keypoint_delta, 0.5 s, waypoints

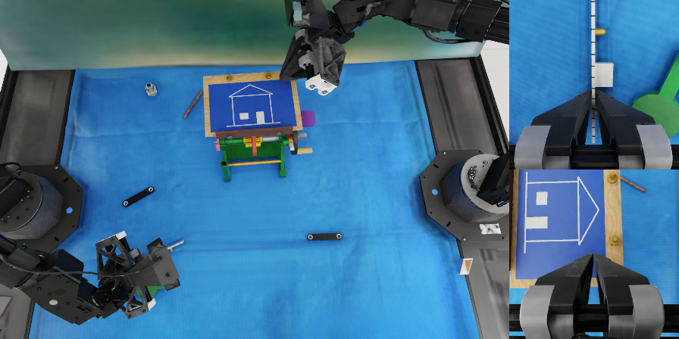R 58 546 399, -63 77 -3, -7 -1 100, 0. L -231 752 88, 9 90 43, 39 36 -85, 2. Camera 771, 0 93 36, 100 0 0

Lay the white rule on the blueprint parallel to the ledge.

R501500498500501500500501500 L501450500497498501501502494
